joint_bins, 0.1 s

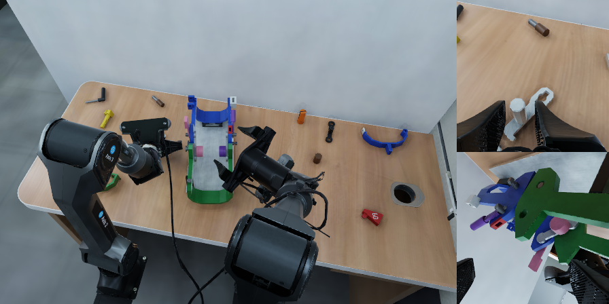R joints -15 76 -24 93 53 21, 285 -37 148, 62 68 -40, -78 45 -44, 90. L joints -8 96 -22 -41 -34 19, 343 197 34, 73 28 -62, 35 -94 -1, 29. Camera -178 -117 807, 56 11 -82, 20 -98 1

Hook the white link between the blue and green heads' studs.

128 128 128 128 128 128 253 129 130 127 130 127 126 82
